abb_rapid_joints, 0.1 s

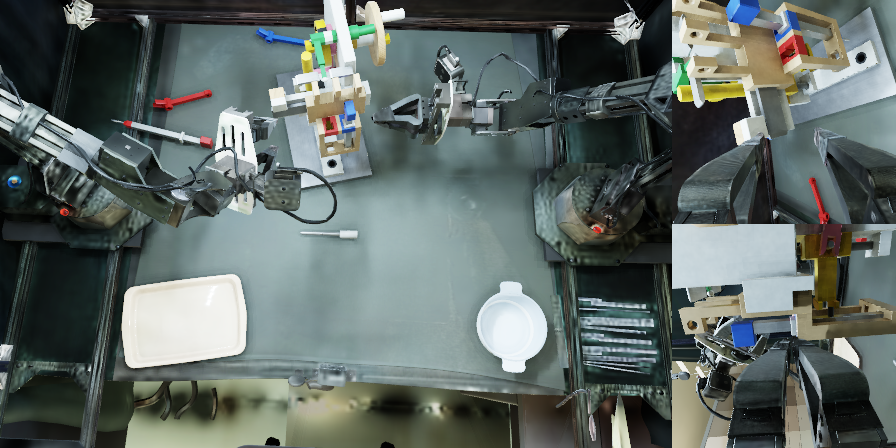R joints -30 -1 57 146 62 -72, 100 -57 200, -1 100 1, -1 1 -100, 0. L joints -24 -11 25 56 74 -25, 38 111 247, 69 -43 -59, -63 5 -77, 39. Camera -303 -5 972, 27 2 -96, 4 -100 -1
T_ROB_R: MoveAbsJ [-29.8,-1.4,57.0,146.4,61.6,-72.0], vmax, fine, tool0;
T_ROB_R: g_MoveTo 0.0;
T_ROB_L: MoveAbsJ [-23.7,-10.7,25.0,55.9,74.5,-25.1], vmax, fine, tool0;
T_ROB_L: g_MoveTo 38.6;

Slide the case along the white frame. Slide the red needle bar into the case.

T_ROB_R: MoveAbsJ [-31.2,2.8,56.4,145.7,64.9,-73.7], vmax, fine, tool0;
T_ROB_L: MoveAbsJ [-23.1,-13.3,23.9,50.1,80.3,-23.4], vmax, fine, tool0;
T_ROB_L: g_MoveTo 37.5;
